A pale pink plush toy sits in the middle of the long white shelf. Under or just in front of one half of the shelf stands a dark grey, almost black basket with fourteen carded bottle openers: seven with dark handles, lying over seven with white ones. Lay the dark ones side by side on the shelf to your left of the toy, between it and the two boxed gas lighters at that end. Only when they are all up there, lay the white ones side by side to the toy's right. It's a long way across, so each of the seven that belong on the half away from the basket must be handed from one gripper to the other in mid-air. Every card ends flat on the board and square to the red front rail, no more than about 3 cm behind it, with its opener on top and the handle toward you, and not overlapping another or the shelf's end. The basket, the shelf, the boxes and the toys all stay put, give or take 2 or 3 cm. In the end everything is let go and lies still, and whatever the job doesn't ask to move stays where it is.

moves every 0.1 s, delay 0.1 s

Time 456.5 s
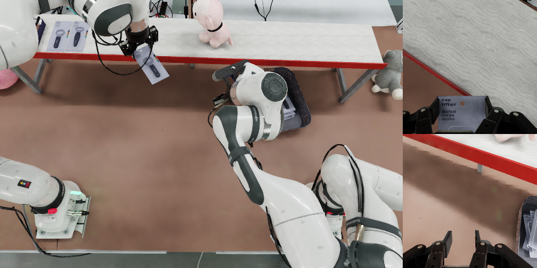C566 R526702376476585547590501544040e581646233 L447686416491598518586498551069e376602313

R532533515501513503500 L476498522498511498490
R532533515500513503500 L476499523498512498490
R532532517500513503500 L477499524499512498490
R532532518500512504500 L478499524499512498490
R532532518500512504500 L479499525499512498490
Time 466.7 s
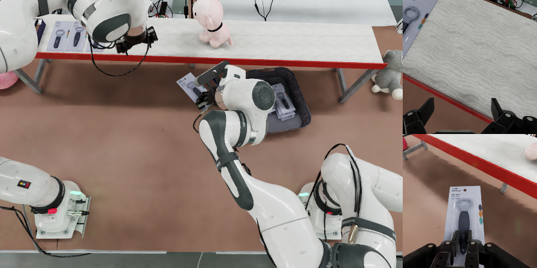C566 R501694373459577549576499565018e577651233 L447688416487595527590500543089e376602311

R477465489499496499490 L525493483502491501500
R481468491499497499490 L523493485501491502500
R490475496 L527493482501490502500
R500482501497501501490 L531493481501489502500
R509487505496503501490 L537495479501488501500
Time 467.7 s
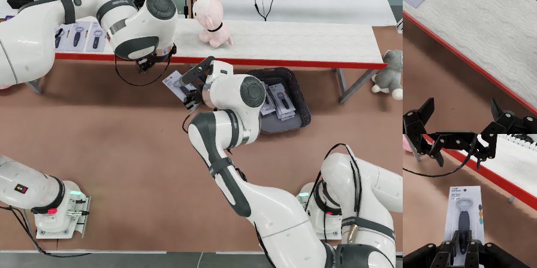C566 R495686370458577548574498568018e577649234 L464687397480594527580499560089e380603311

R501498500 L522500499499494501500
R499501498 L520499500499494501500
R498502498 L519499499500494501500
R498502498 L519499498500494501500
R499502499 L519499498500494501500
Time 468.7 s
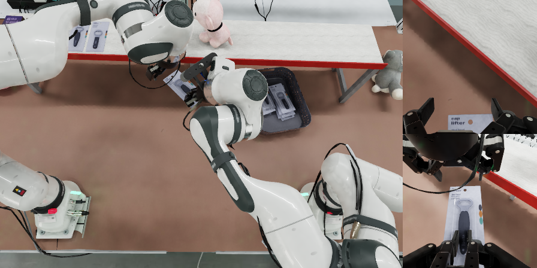C566 R495686370458579545574500568018e578646235 L471687392478594526576500566089e384605314

R502499501 L512500505499497500500
R502499501 L511500505500497500500
R502499501 L510500505500497500500
R502499501 L510500505500497500500
R502500501 L510499504
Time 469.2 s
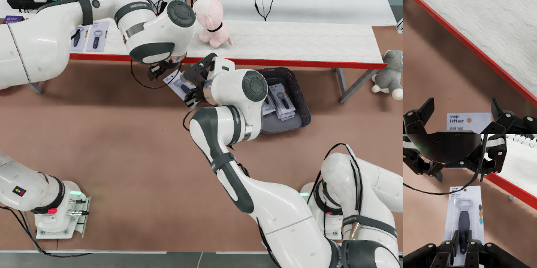C566 R495685370458578546574499567018e578647235 L472687393477594526574500567089e385605315

L509498504
L506497504
L503497502
L500497501
L499497499
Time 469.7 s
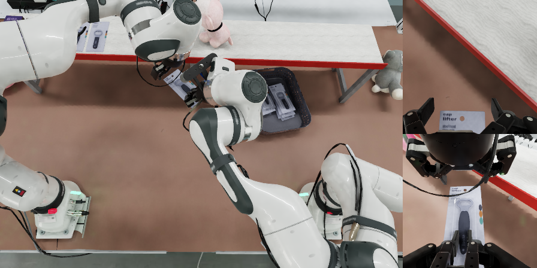C566 R495685370459578547574499567018e577648235 L474687394477594525573500568089e387607318

L498498498
L498499498
L497499499
L497499499
L497499499
L497499499
L497499499
L497499499
L500505497500500499500
L504511495500501497500
L508514491500501496500
L513515487500501494500
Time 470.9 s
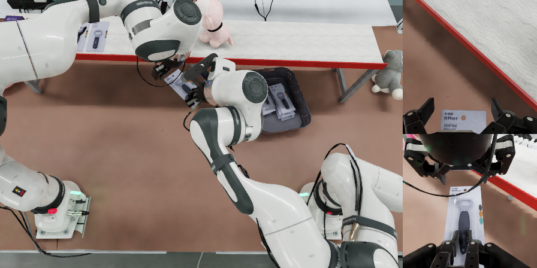C566 R495685370459578547574499567018e578648234 L475689393478594525574499567089e387607317

L512511487500501495500
L509506489500501496500
L507502491500500497500
L506501494500500497500
L505501495499500497500
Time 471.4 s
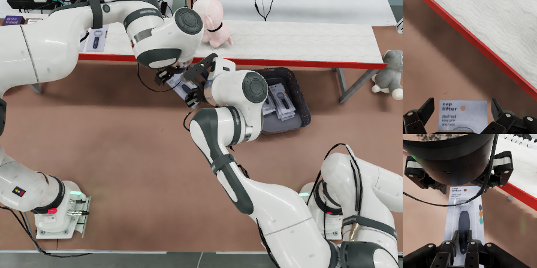C566 R495685370459578547574499567018e578648234 L478690390480594526574497567089e387606317

L504502497
L503502497
L503503497
L503503497
L503502497
L502502497
hold
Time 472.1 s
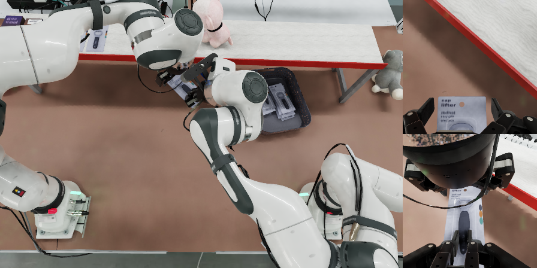C566 R495685370459578547574499567018e578648234 L479691389481595526575497566089e387606316

L499500500500500499460
L498500501500500500460
L498500501500500500460
L499500501500500500460
R500499500500499500523 L499499501500500500460
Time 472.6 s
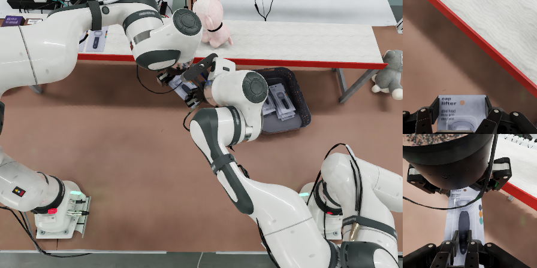C566 R495685370459578547574499567018e578648234 L479691389482595526574496567069e386606316

R500499500500499500523 L500498501500500500460
R500500500500499500523 L500498501500500500460
R500500500500499500514
R505499494 L497498504
R510496489500499501500 L494498507
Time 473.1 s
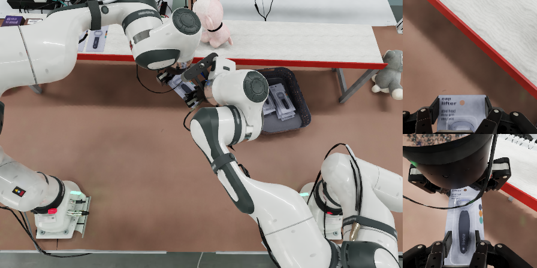C566 R496685370458578547574499567040e579647233 L478691390482595526574496567069e386606316

R522496484 L488498514
R532497481499501500500 L483498519
R540507488499503499500 L480497522499504500490
R545516496499505497500 L479495523499506500490
R538517502500504496500 L485495517500505500490
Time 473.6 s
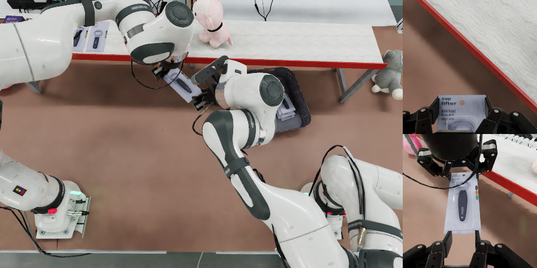C566 R506686366456578545575503567040e585646230 L471690398483595525574496567069e384605316

R538520509500505495500 L485494516500507501490
R538520514501506495500 L485494515500508501490
R530515512502505496500 L489495512500508501490
R532517514502506496500 L487494515500508500490
R533519514502506496500 L485494517500509500490
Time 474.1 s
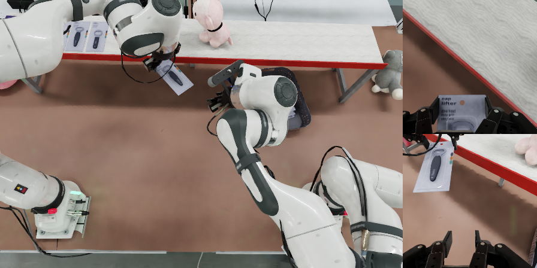C566 R517692369461580545578502563040e586646229 L466688403484595527578496562069e382604315

R527516512502505496500 L488495514500508500490
R530518514502505496500 L485495516500508501490
R532519516502506497500 L485496517499509501490
R526516514502505497500 L489497513499508501490
R530518516501506497500 L487498516499509501490
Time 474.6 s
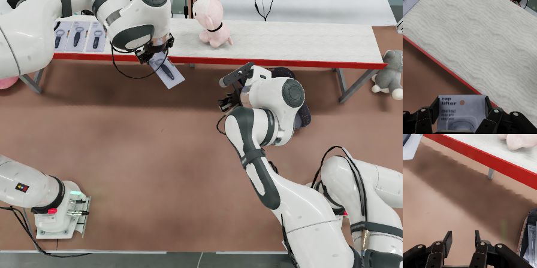C566 R528700373465582546581501559040e586646229 L460686410486595528583496556069e379604314

R532520518501506497500 L486498518500509501490
R526516517501505497500 L489498514500508501490
R530518519501505497500 L487498516499509501490
R532519519501506497500 L486499518499510501490
R526516517501505497500e484511505 L489499515499508501490
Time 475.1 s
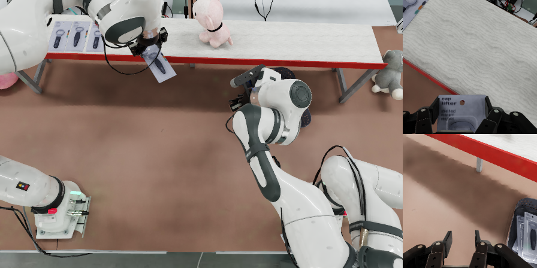C566 R539706377469583547584500554040e584647230 L455686417488595529587496549069e378603314

R529519517501505497500 L487499517500508501490
R531520518500506497500 L487500518500509501490
R526516516501505497500 L490500514499508501490
R530518517500505497500 L488500516499509501490
R532519518500505497500 L487500518499510501490
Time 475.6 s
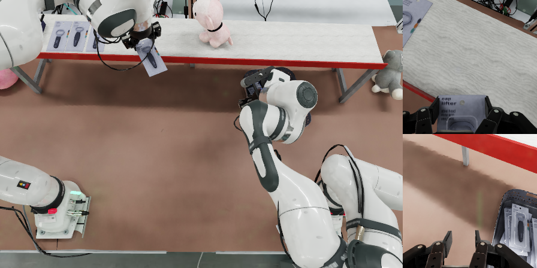C566 R550713381474584548587499549040e580648232 L449685424490595530590497542069e377603315

R526516516500505497500 L490500515500509501490
R530519517500505497500 L488501516500509501490
R531521517499505498500 L488501518499509501490
R526518514499504498500 L491501514499508501490
R530520515499505498500 L489501517499509501490
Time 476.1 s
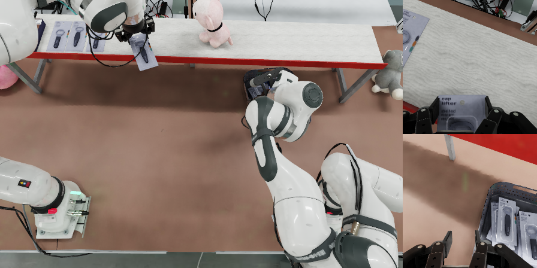C566 R561720385479585548589497545040e576648236 L443685430492595531594497535069e375603316

R532521517499506498500 L489501519499510502490
R526518514499505498500 L492502516499508501490
R529520515499505498500 L491502519499509501490
R531521516499505498500 L491503522499509501490
R526518514499504498500 L494503519499508501490
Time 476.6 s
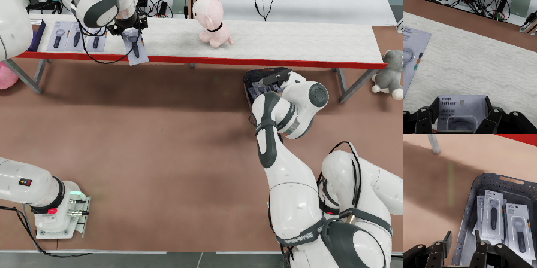C566 R572727389482586548592497540040e570647242 L436684436493594532596498527069e374603317

R530520515499505498500 L493504521499509501490
R533521516499505498500 L493505524499510501490
R527518513499505499500 L497505521498509501490
R531520513499505499500 L495506524498509500490
R533521514499505499500 L495506528498510500490
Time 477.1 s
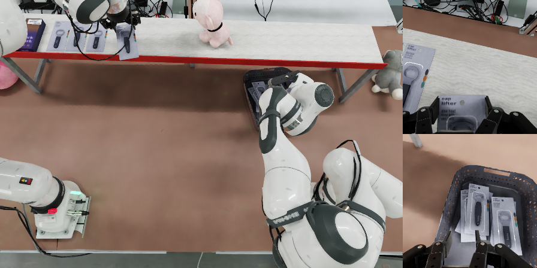C566 R583734392486587548594496534040e564646251 L430684442494594533598499520069e373603318

R527518512499504499500 L498506526498509500490
R532520512498504499500 L496506529499509500490
R534521512498504500500 L496506530499510501490
R527518510499503500500 L499506526499509500490
R528518509498502502500 L498507526499509500490
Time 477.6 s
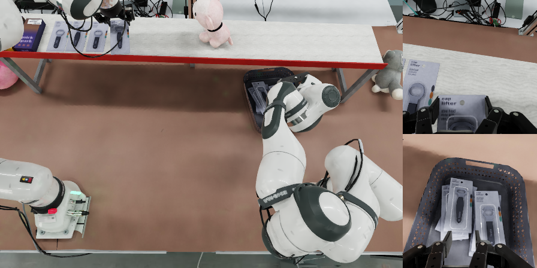C566 R596740396490587549595495530040e559646261 L424684448496594534599500511069e372604320

R525517508498500503500e488494540 L499507526499508500490
R523516507497500504500 L499507525499508501490
R519514505497500504500 L502507522499507500490
R513515506497499504500 L503508521500507500490
R507515506497498504500 L504509519501507500490
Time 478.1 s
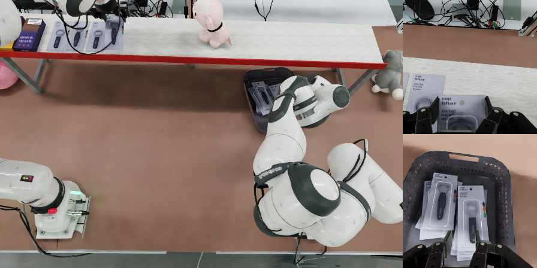C566 R605744397488587548596497529040e556645271 L420684453498594535600500506069e371605322

R503516507498498503500 L504510518501506500490
R501514508498498503500 L504510515500506500490
R500513509498498503500 L503511513500506500490
R499512510498498503500 L503511512500506501490
R500512511498499503500 L503512512500505501490
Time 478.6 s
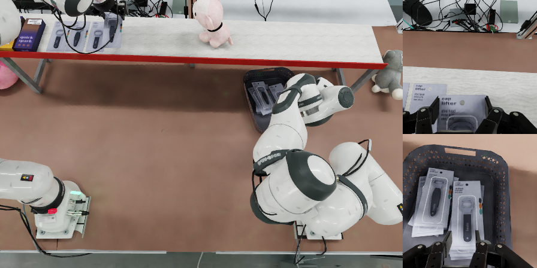C566 R608748398486588546595499531040e554644279 L418685457500593538600500502069e370605324

R500511510498499503500e498498527 L504512510500505500490
R498509509498499503500e499497522 L505511509500505500490
R496507508499499503500 L506510507500504501490
R495505507 L507510506499504501490
R495504506 L508509505499503501490
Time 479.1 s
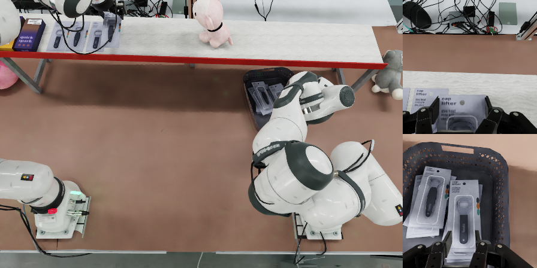C566 R609750399484588546595500532040e554644283 L417686458500592539600499500069e370606324

R495504505 L508509505499503501490
R496504505 L508508505499503501490
R497504505 L507505505
R499503504 L506502505
R500501503 L504498505
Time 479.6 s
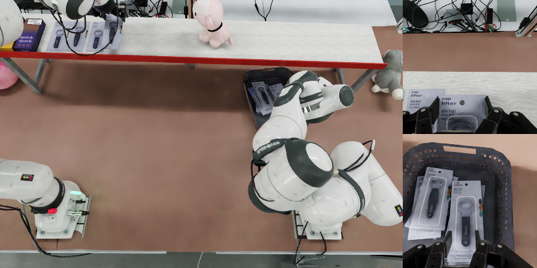C566 R608751400483588545595502532040e554643285 L419689459501593538600500497069e370606326

L501496504
L499497502
L497498500
L497500498
L497501498
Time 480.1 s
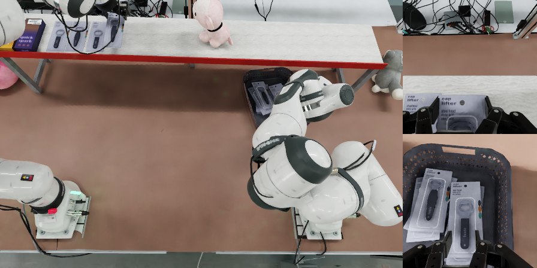C566 R608751401482588545595503532040e554643286 L420688460502592538600500497069e371607327

L497501498
L498500498
hold
hold
hold
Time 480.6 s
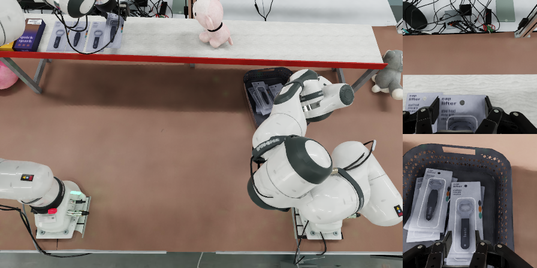C566 R607751401482588545595503532040e554643286 L419688460501593538600500497069e371607327

hold
R502500499
R502500499
R503500499
R502506502 L500506498501500499490
R501512506499501499500 L500512498502500499490
R500519508 L500517498
R501523510 L500520498503500499490
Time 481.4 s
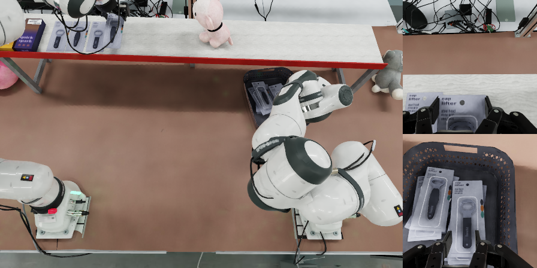C566 R606753400482588544595503532040e554644286 L419689459501593538600501497069e371607327

R503518512 L500517498503500499490
R505511513 L500513499
R505504513502501497500 L500508500
R504501512 L500506501
R503501510 L500505501
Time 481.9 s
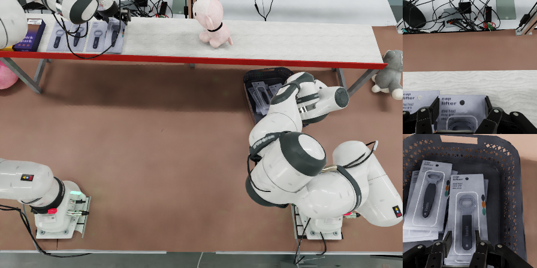C566 R606757400482588543595504531040e553646289 L419693459500592539600501496069e371607327

R503501510 L500505501
R503501508501500498460e499503507 L500506501
R503501507500500499460e499501507 L500506501
R503501504500500500461 L499506501
R502502501499500500477 L498504500
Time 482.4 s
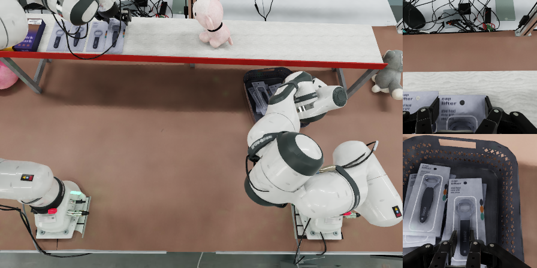C566 R607757403484588545595501531018e552647290 L420694459501592540600500496069e370607327

R501502498499500500483 L498502500
R500502497499500500483
R496496494501500500483 L498500500500500500514
R494489490502500501490 L499500500500500500511
R484479485504500501490 L499500499500500500511
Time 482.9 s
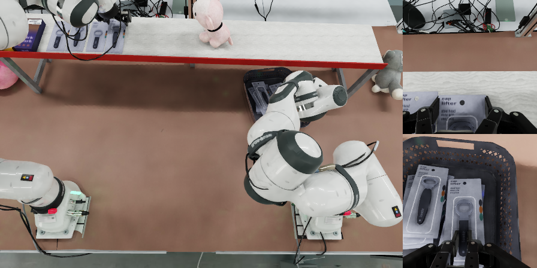C566 R607757403484588545595501531018e552647288 L419694459502591540600500497071e370607327

R474469480506499502490 L499500499500500500508
R474469480506500503490
R467469479503500504490 L501492499
R463472479501500504490e526472451 L501484499
R461472481499499504490e528470457 L507479492499498500500
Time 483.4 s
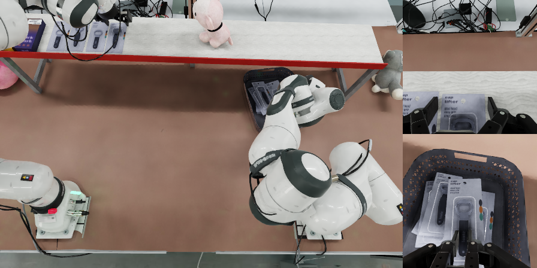C566 R597747400484584551594497535018e556644274 L419694459502591541600500497079e371606326

R460474480497498503490 L514475484498495500500
R461475479495497504490 L522479474496492500500
R462476478495497503490 L528483468496490500500
R463476479495497503490 L531488465495489501500
R463476479495497503490 L529491465495489501500
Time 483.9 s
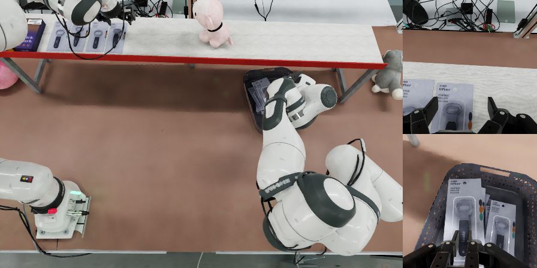C566 R582738396480585548591498542018e562641260 L427689451498592538600499507079e372605322

R462476480495497503490 L528493465495489501510
R462476481496497503490 L526493466496489501510
R461476482496497502490 L526493467496489501510
R461476483496497502490 L526493467496489500500
R462475483496497502490 L526493466496488500500
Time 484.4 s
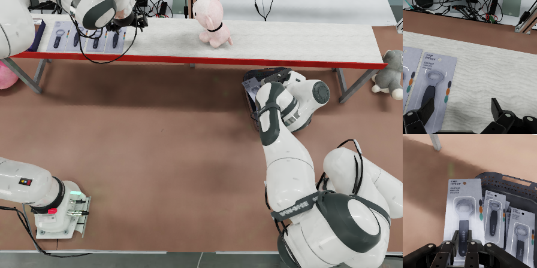C566 R569731392476586545588499547018e569639251 L437689440494594534598499519089e374604319

R462474484497497502490 L526492466496488500500
R463474483497497502490 L527492466496489501500
R463474482497498501490 L527492467496489501500
R464474482496498501490 L527492467496489501500
R464473482496498501490 L527492467496489500500
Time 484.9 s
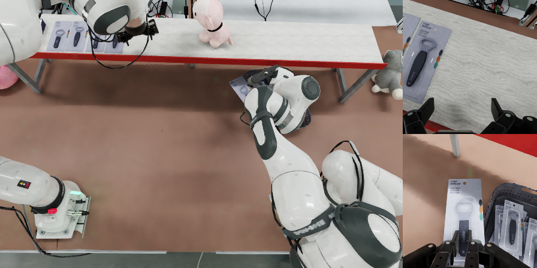C566 R553722387473586543585500553018e575637245 L448688426490595529594499534089e377604317

R465473482497497501490 L528493468496489500500
R466472483497498500490 L529493468495489500500
R467472482498498500490 L530494467495489499500
R467471482498498499490 L531495467495489499500
R466470482498498499490 L530497470495490498500
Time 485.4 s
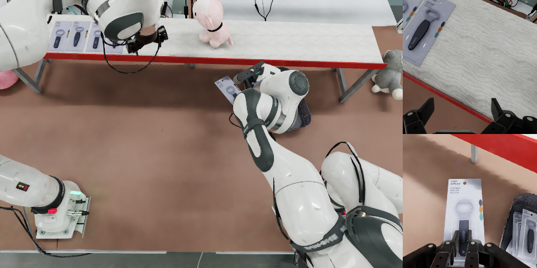C566 R538713382470587540581501558018e578638241 L457687415487596526588499547089e379604316

R466469481498498499490 L529499471494490498500
R469471483 L527500476494492498500
R470470484498499499490 L526500477493492498500
R470469484499499499490 L526501477493493498500
R468467484 L527501476493493498500
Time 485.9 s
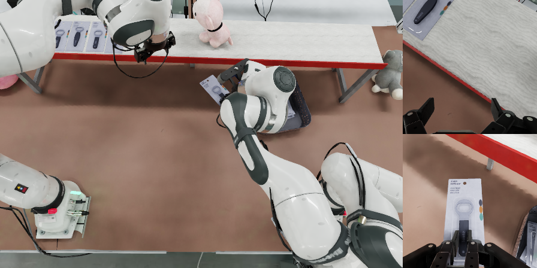C566 R525706378468587538578501563018e579639239 L463686408486596524584498555089e381604315

R477472487499500500490 L523500480493494498500
R477471487499500499490 L524500479493494497500
R476470487 L524500478493494497500
R474468486499500499490 L525500476493493497500
R478471489 L522500478493494498500
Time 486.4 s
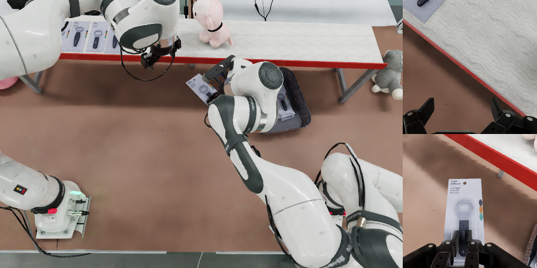C566 R512698373467587537575500566018e579640238 L468687402486596522579497561089e383605316

R482473491 L522499479493495498500
R486476493499502499490 L520499481493496498500
R489477495 L519500482493496498500
R492479497500502499490 L517500483493496498500
R495480500 L516500484493497498500
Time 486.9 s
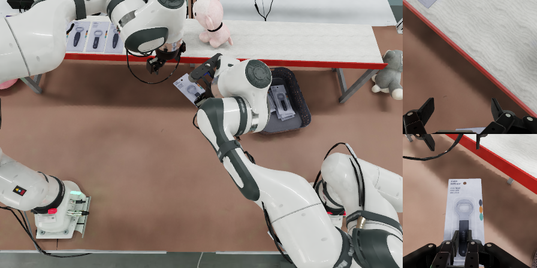C566 R502691369465586537572500569018e579640239 L473687398486597521576497565089e384605316

R498482501500503499490 L515500486493497498500
R500483501499503499490 L514499487493498499500
R501484501499504499490 L513499487493498499500
R501484501499504499490 L514499487493498499500
R501484501499504499490 L514499486493498498500
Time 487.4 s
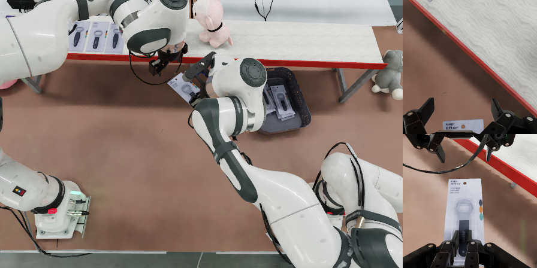C566 R499689369465586536572500570018e579640239 L474687396486597520575497566089e384606317

R502485501499504499490 L513499487493498498500
R505486502499504499490 L511499488494498499500
R507488503499504499490 L510499490494499499500
R508489503499504499490 L510499490494499499500
R509489503499504499490 L510499490494499499500
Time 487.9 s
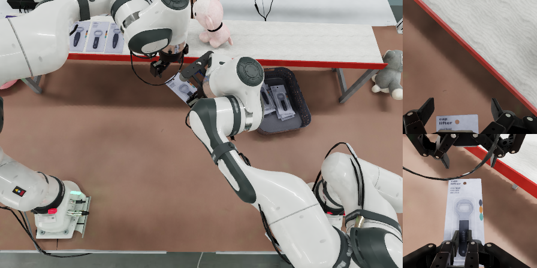C566 R498688368464586536571500570018e578639239 L475687396486597519574497567089e385606317

R509489503499504499490 L510499491494499499500
R507490503499504499490 L509500493495500499500
R504493502 L507500496496500499500
R502497501 L504501498
hold
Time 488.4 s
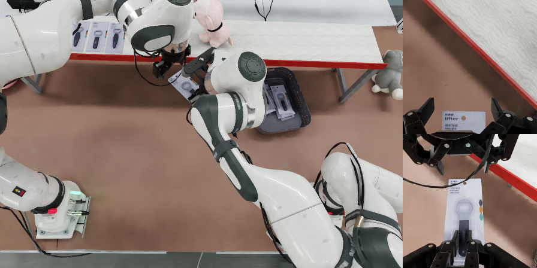C566 R500685369467587536574500567018e578639240 L478687393487598513573500568089e386607319

hold
L498499499
L498498499
L498498499
L497498500
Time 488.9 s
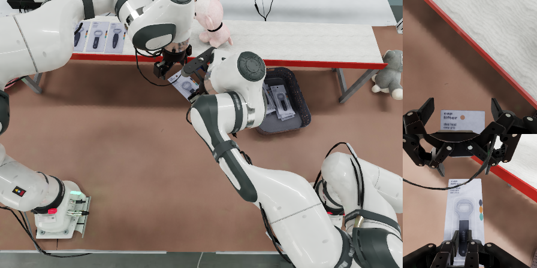C566 R500685369467587537574500567018e578639240 L478687393487598513573500568089e386607319

L497499500
L497499500
L497499500
L500504497
L504509494502501500500
L508511490
L512513486502502499500
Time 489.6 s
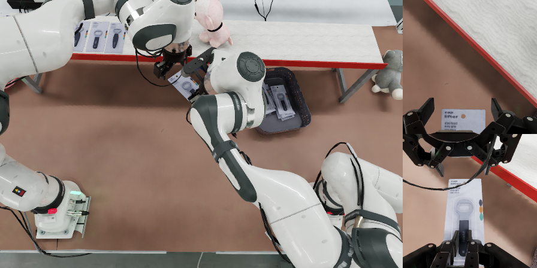C566 R500686369467587537574500567018e578640240 L479688391487598513574501567089e387607319

L511511489
L509509494
L506507497502498499500
L505505499503498499500
L505505500503498499500
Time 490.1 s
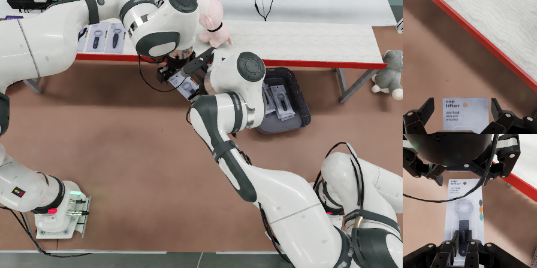C566 R500686369467587537574500567018e578640240 L481689389487598513576501565089e387607318

L504505500503498499500
L504505501503497499500
L503505502503497499500
L503505502503497499500
L502505502502498499500
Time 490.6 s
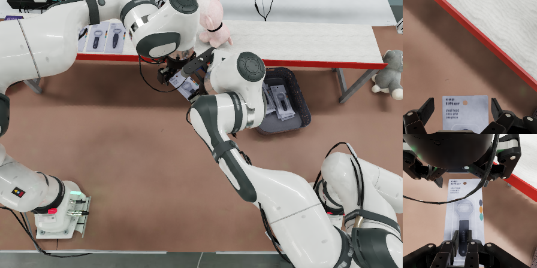C566 R500686369467587537574500567018e578640240 L482690388488598513575500566089e387607318

L501504502
L500502503
L499500503502500500460
L499499503501500500460
L499499501501501500460
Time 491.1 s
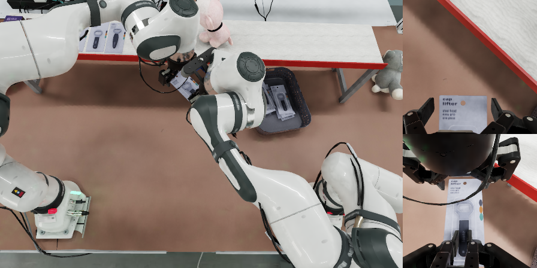C566 R500686369467587537574500567018e578640240 L482691389489598515574499567073e387607318

L499499501500501501460
R499499500500500501523 L498498500500500501460
R499499500500500501523 L498497500500500501460
R499499500500500501523 L498498500500500501460
R499500500500500501514 L499498500
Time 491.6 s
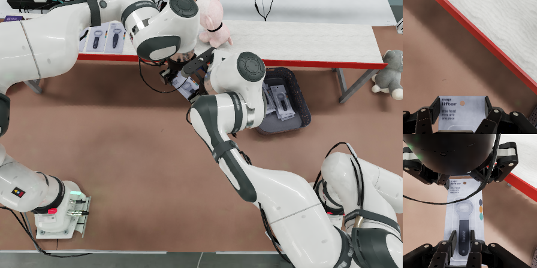C566 R500686369467587537574500567039e578639239 L482690389488598515574498567068e387607318

R505498495501499501500 L496498503
R510496491 L492497507
R520495485501500501500 L487497513
R529495480501501502500 L481497518
R536505486502503502500 L478495524499503500490
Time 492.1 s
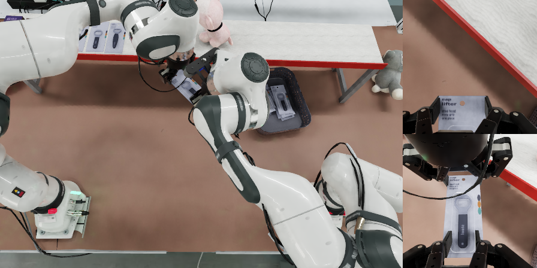C566 R504685367466586537575501566040e581640237 L480691392488598515573499568068e387607319

R541515493503506501500 L476493527499506500490
R541524503503508501500 L477491528500508499490
R539528510504509502500 L478489527500510499490
R536529513504509503500 L479488526500511499490
R534531514504509503500 L479488526500511499490
